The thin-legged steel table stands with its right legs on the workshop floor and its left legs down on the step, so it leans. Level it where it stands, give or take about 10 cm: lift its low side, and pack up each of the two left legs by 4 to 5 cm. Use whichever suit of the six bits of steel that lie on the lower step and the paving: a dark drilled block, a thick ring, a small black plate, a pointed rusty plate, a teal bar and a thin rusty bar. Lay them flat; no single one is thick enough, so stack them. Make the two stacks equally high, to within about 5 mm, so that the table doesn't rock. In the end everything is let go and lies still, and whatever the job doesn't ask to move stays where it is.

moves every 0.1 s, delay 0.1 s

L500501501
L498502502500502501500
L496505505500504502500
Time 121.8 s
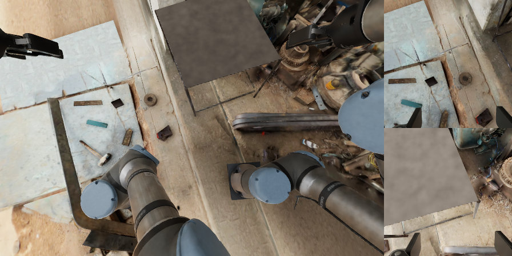C576 R579586330495588547600502506088 L411587318498589546600500504088

L494508509499507503500
L491512513499510504500
L489517518499513505500
L486521522499515506500
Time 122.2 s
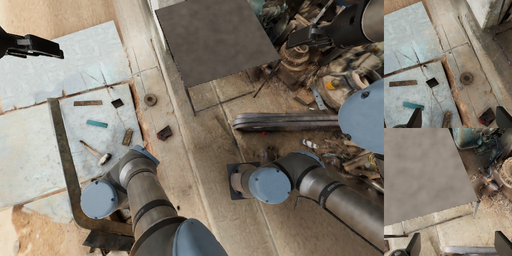C576 R579586330495588547600502506088 L410588319499589545600502499088

L484526525499518507500
L483531529499521508500
L483536532498524509500
L483541535498527510500
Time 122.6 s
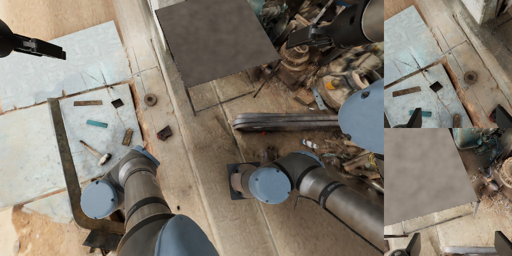C576 R579586330495588547600502506088 L407594325500589545599507485087

L483547537498529511500
L484552539499532512500
L486557540499534513500
L488562541499536514500
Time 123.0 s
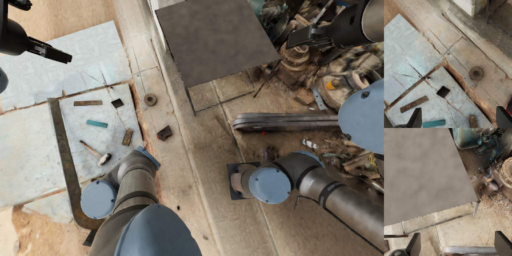C576 R579586330495588547600502506088 L403604334503590543591515462087

L491567541499538514500
L494573540499540515500
L498578539499542515500
L502582538500543515500
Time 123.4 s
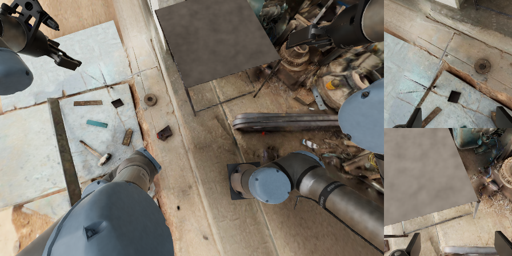C576 R579586330495588547600502506088 L400620344505591541573525436087

L507586536500545516500
L511589533500546516500
L515592529500547516500
L520595525501548516500
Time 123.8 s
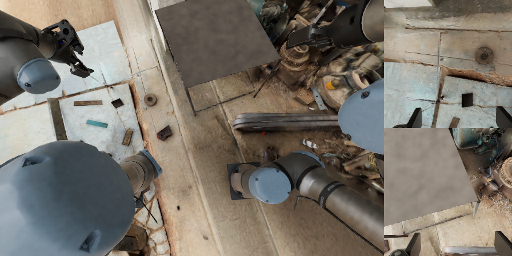C576 R579586330495588547600502506088 L401640353508592538541532415087

L524597520501549516500
L529598515501550516500
L533599510502551516500
L536598504502551515500
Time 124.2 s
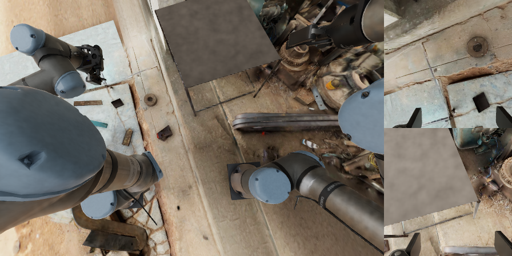C576 R579586330495588547600502506088 L407663358511593535500536407087

L539597499502552515500
L542596493503552515500
L545594487503552514500
L547591482503552514500
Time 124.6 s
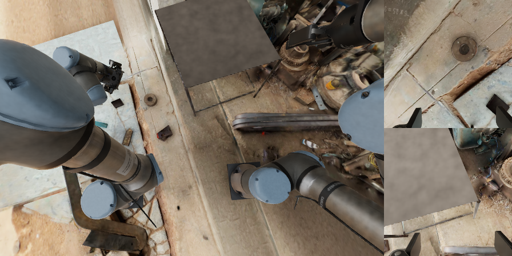C576 R579586330495588547600502506088 L416686359513594532457534417087

L548588476503552514500
L549584472504551513500
L549580467504551513500
L548575463504550512500
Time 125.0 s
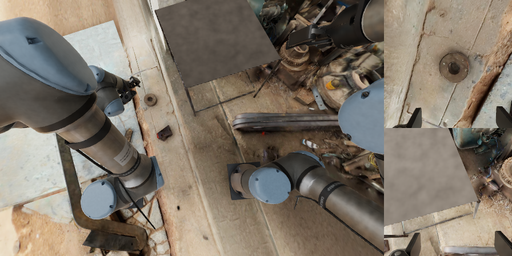C576 R579586330495588547600502506088 L428710353516595528419529449087

L548570459504549511500
L547565456504548511500
L545560454504547510500
L543555452504546510500
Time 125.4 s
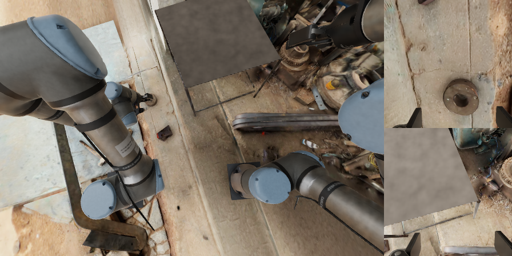C576 R579586330495588547600502506088 L438725344517595525404522481087

L541550451504545509500
L539545450504543509500
L537541450504542508500
L534536451504540508500
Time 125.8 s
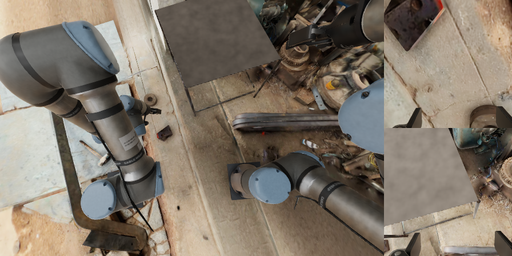C576 R579586330495588547600502506088 L448737333518596521403514519087

L532532452504538507500
L529528454504535506500
L526524456503533506500
L523520459503530505500
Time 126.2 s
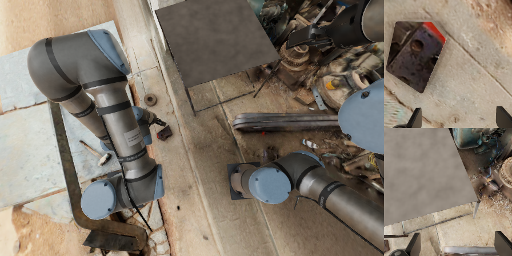C576 R579586330495588547600502506088 L456745321519596518413508549087

L521517462503528504500
L518514466502525504500
L516512470502522503500
L513510474502519503500
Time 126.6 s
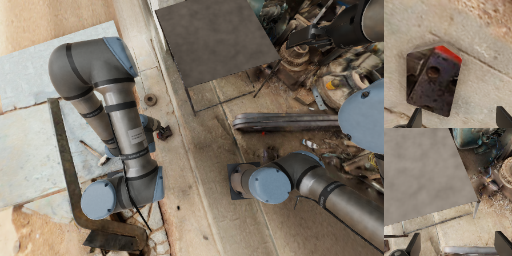C576 R579586330495588547600502506088 L461750312519597516427503568087

L511508478502516502500
L508506482501512502500
L506504487501509501500
L504503492501506501500
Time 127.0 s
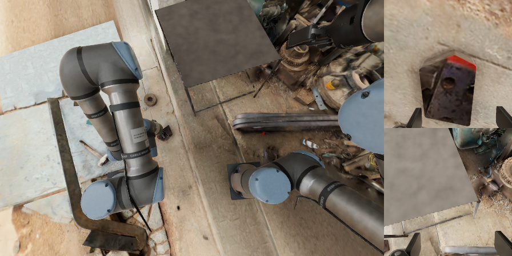C576 R579586330495588547600502506088 L464752307520597515437501578087

L502502495500503501500
L501501497
hold
hold
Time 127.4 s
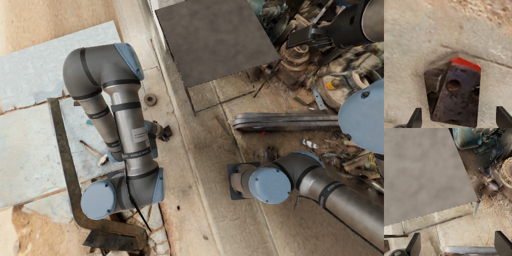C576 R579586330495588547600502506088 L464752305519597515440500580087

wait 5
R500506500498500498500
R501524498493499494500
R504550494486497486500
R508580488477495477500
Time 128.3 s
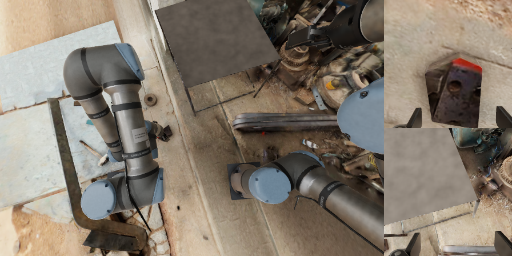C576 R579587329497589545600501506088 L464752305519597514440500580087

R515604479469491466500
R525619468462487455500
R536621459458481444500
R532592465466483454500
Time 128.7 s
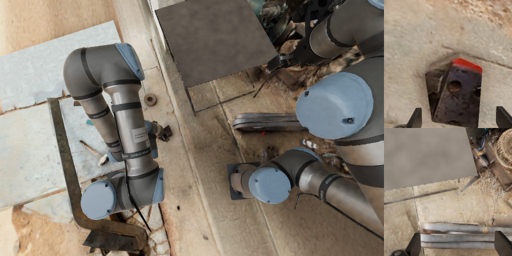C576 R582610325517596524597479515088 L464752305519597514440500580087

R541579463465477447500
R549563466464471441500
R555549471461463432500
R556531481459455425500
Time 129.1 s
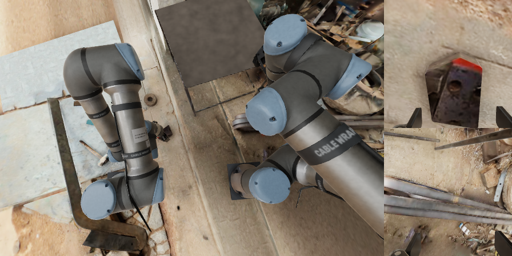C576 R591632316556583502575449542088 L465752305519597514440500580087

R548511497458448422500
R534494514459444423500
R517483529460443426500
R499479539462445432500
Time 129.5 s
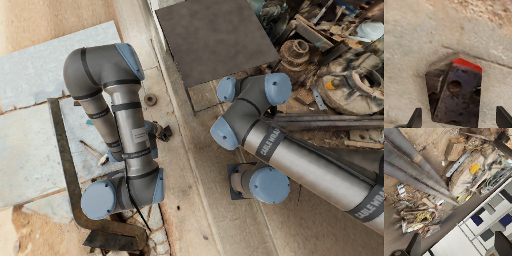C576 R604638313593536512512442581088 L465752305519597514440500580087

R485480542465449439500
R476485540469456448500
R473490534474464458500
R477494525481474469500
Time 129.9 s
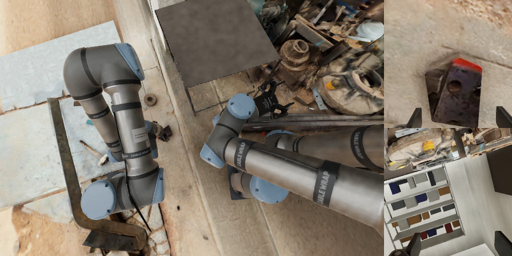C576 R603633322588495547453478585088 L464752305519597514440500580087

R483497516487483480500
R490499509493490488500
R494500505496495494500
R497500503498497497500
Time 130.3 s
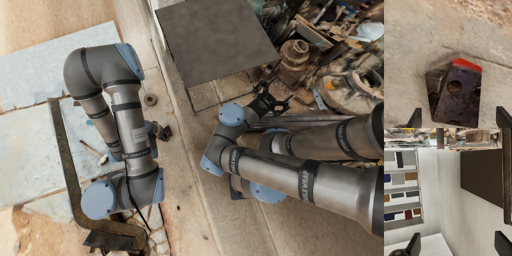C576 R598632326577486563437499577088 L464752305519597514440500580087

R498500501
hold
hold
hold
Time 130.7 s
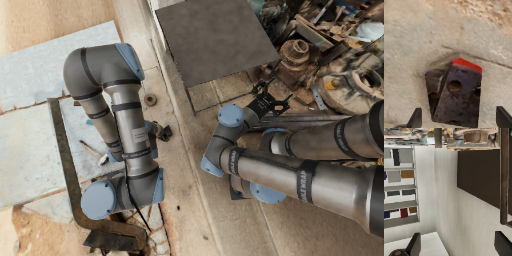C576 R598632327575485564435501576088 L464752305519597514440500580087

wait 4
R499501502
R496504506500498501500
R491509512499496502500
R484515520498493504500
R476522528497490506500
R468527536497487508500
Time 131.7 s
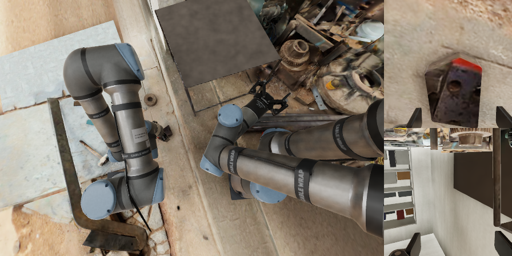C576 R596634329573487567433501574088 L464752305519597514440500580087

R459532544497483509500
R450535551497480511500
R440538556497477512500
R432538561498474513500
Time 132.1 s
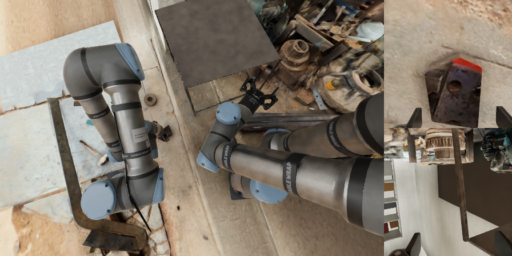C576 R587641339565494576424498565088 L464752305519597514440500580087

R423537564499472513500
R415534565500470513500
R408531565502468512500
R403526564504466512500
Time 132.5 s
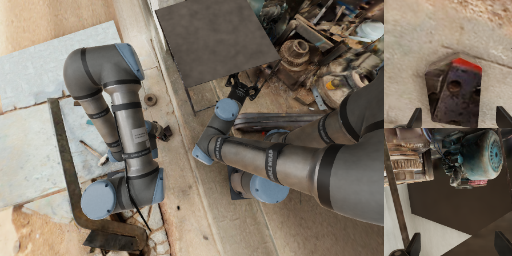C576 R569650354546501589412490546088 L464752305519597514440500580087

R399521561506464511500
R396514557508463510500
R395507551511462509500
R396500544513462508500
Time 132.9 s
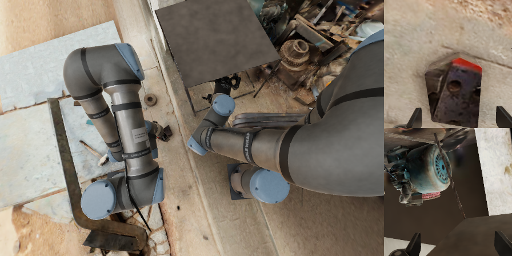C576 R546656369518500598404480518088 L464752305519597514440500580087

R399494537515462507500
R403489528517463506500
R409486520519464505500
R415484511520465503500
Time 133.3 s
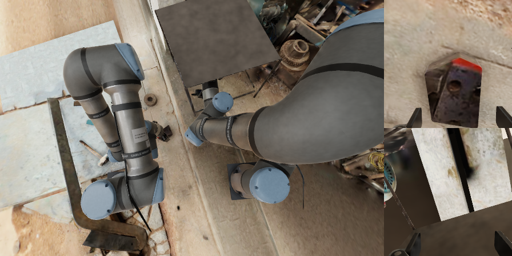C576 R521655379487489599405474484088 L464752305519597514440500580087

R422483503521466502500
R430483495522468500500
R438485488523469499500
R446488482523472498500
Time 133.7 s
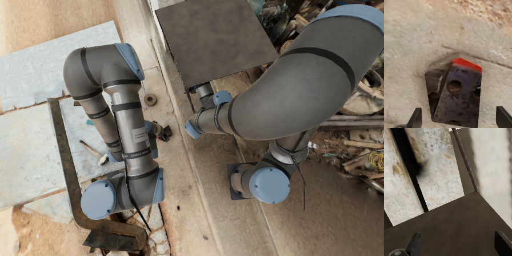C576 R501651381460473588414477454088 L464752305519597514440500580087

R453491478523474497500
R461494475522476496500
R467497474521479496500
R474500474519481496500
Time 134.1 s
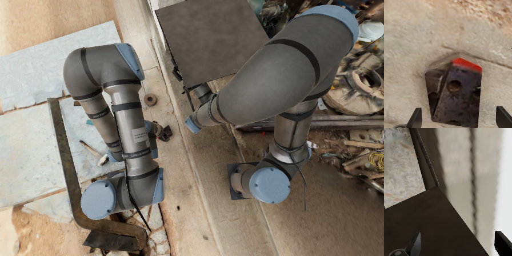C576 R489648376441459570427489433088 L464752305519597514440500580087

R479502476517484496500
R484504479514487497500
R489504483511490497500
R493504488508493498500
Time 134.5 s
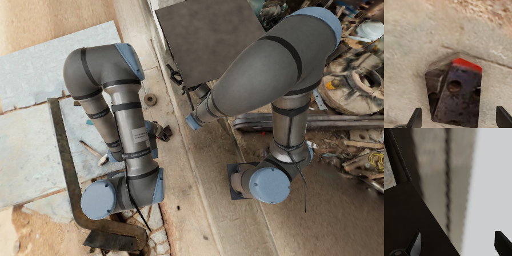C576 R483648370431452554437502422088 L464752305519597514440500580087

R496503492505495498500
R498502496503497499500
R499502498
hold
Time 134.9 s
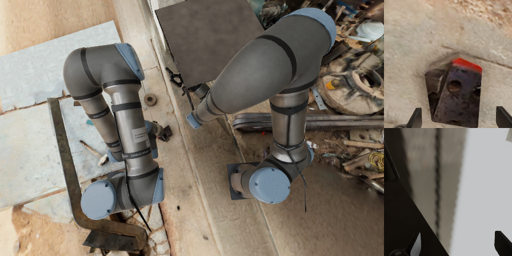C576 R482648368428450548441507419088 L464752305519597514440500580087

hold
hold
hold
hold
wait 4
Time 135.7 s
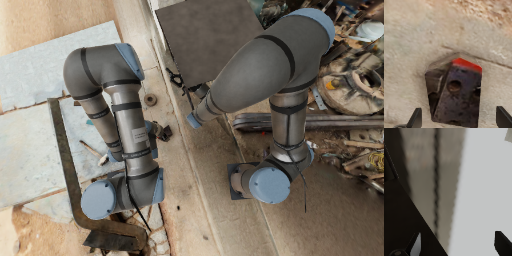C576 R482649368428450548442508419088 L464752305519597514440500580087

R500499500500500500487 L500501500
R500498500500500500487 L500502500
R500497500500500500487 L500503500
R499496500 L500504500
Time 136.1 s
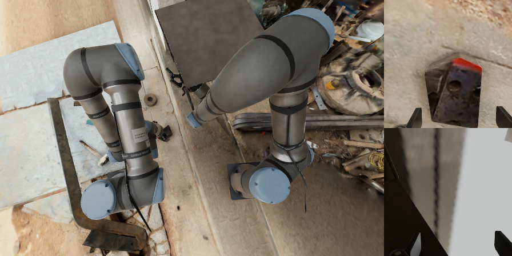C576 R482649368428450548442508419082 L464752305519597514440500580087

R499496500 L500504499
R499494499500500500488 L500504499
R499494499500500500488 L500504499
R499494499500500500488 L500504499
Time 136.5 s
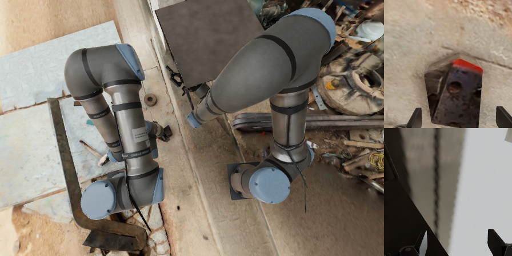C576 R482648368427450548442508419075 L464753305519597514440500580087

R499495499 L500505499
R498495499 L500505499500499500500
R498495499500500500488 L500505499
R498495499500500500488 L500504499
